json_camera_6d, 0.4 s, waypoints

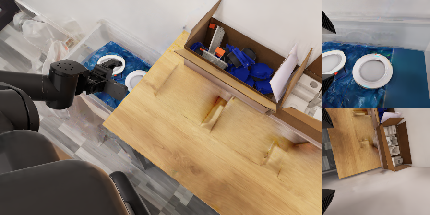R 205 206 164, 43 -7 90, 67 69 -27, 94. L -180 -141 1000, 30 -26 92, -37 86 36, 69. Camera 674, 0 -36 -93
{"right": {"position": [0.205, 0.206, 0.164], "rotation": [0.603, -0.718, -0.348, 0.671, 0.692, -0.266], "gripper": 0.094}, "left": {"position": [-0.180, -0.141, 1.000], "rotation": [0.879, 0.448, -0.162, -0.369, 0.855, 0.364], "gripper": 0.069}}

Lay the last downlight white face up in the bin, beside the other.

{"done": true}
